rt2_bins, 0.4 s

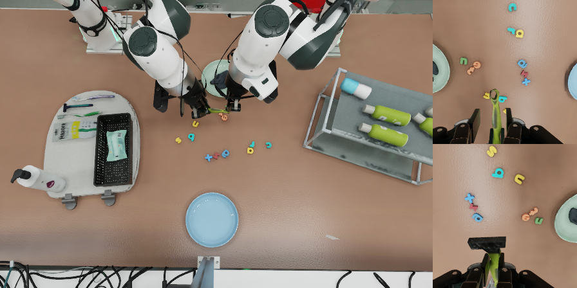R 491 -9 256, -1 35 -94, -100 0 1, 16. L 489 64 299, -1 -17 -99, 100 -1 -1, 37. Camera 882 21 1035, -33 0 -95, 0 100 1

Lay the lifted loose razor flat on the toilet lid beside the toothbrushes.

0 116 85 111 132 128 124 255 119 174 127 133 128 116 151
